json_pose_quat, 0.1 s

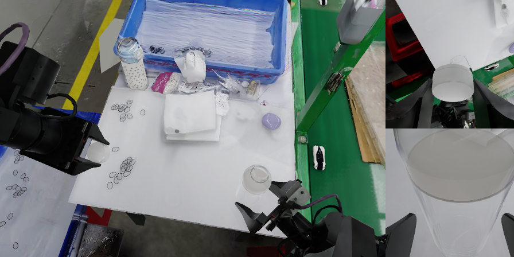R 325 -169 51, 58 81 -8, 81 -59 -2, 86. L 266 154 253, 32 -10 -94, 93 -14 33, 38. Camera 91 -73 728, 49 12 -87, 23 -97 0
{"right": {"position": [0.325, -0.169, 0.051], "rotation": [0.316, -0.658, -0.327, -0.600], "gripper": 0.086}, "left": {"position": [0.266, 0.154, 0.253], "rotation": [0.142, 0.749, 0.640, 0.091], "gripper": 0.038}}

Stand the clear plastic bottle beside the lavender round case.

{"right": {"gripper": 0.087}, "left": {"position": [0.256, 0.156, 0.244], "rotation": [0.114, 0.747, 0.652, 0.056], "gripper": 0.000}}
